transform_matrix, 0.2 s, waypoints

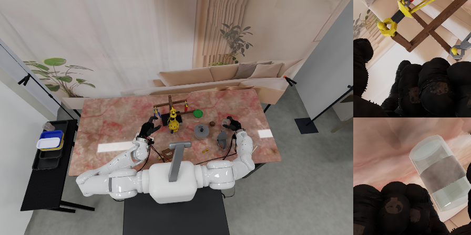R 518 -475 39, 50 74 -45, -83 56 2, 63, tips -9 -107 205, -6 -188 204, 8 -122 130, 21 -120 123, 32 -118 111. L 428 73 307, 34 -94 5, 94 34 0, 48, tips -18 113 192, -15 175 195, -1 122 125, 9 123 120, 18 125 101. Camera -197 -17 1426, 50 -3 -86, -9 -100 -2
right matrix: -0.266 -0.826 0.497 0.518 -0.361 0.563 0.743 -0.475 -0.894 0.018 -0.448 0.039; gripper: 0.063; thumb: -0.009 -0.107 0.205; index: -0.006 -0.188 0.204; middle: 0.008 -0.122 0.130; ring: 0.021 -0.120 0.123; little: 0.032 -0.118 0.111
left matrix: 0.016 0.942 0.336 0.428 -0.045 0.336 -0.941 0.073 -0.999 0.000 0.048 0.307; gripper: 0.048; thumb: -0.018 0.113 0.192; index: -0.015 0.175 0.195; middle: -0.001 0.122 0.125; ring: 0.009 0.123 0.120; little: 0.018 0.125 0.101

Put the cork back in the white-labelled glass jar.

right matrix: -0.293 -0.824 0.485 0.501 -0.388 0.566 0.727 -0.503 -0.874 0.025 -0.486 0.056; gripper: 0.065; middle: 0.008 -0.122 0.129
left matrix: 0.017 0.942 0.336 0.428 -0.044 0.337 -0.941 0.073 -0.999 0.001 0.047 0.307; gripper: 0.050; thumb: -0.017 0.113 0.192; index: -0.015 0.174 0.195
